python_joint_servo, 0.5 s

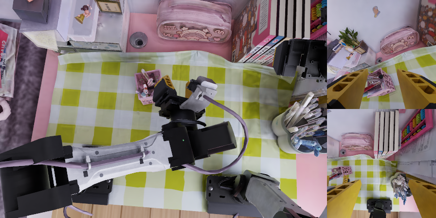R joints -12 76 97 -84 -6 -11, 272 -272 319, 47 2 -88, 1 -100 -2, 94. L joints -72 95 57 -30 -70 -33, 250 -28 173, 94 16 -31, -2 -86 -51, 60. Camera 49 -8 801, 21 2 -98, 7 -100 0
right.servo_j([-0.216, 1.325, 1.699, -1.464, -0.111, -0.190])
right.gripper.move(0.094)
left.servo_j([-1.255, 1.651, 1.000, -0.520, -1.216, -0.579])
left.gripper.move(0.060)

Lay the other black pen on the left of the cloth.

left.servo_j([-1.243, 1.705, 0.985, -0.566, -1.223, -0.667])
left.gripper.move(0.027)
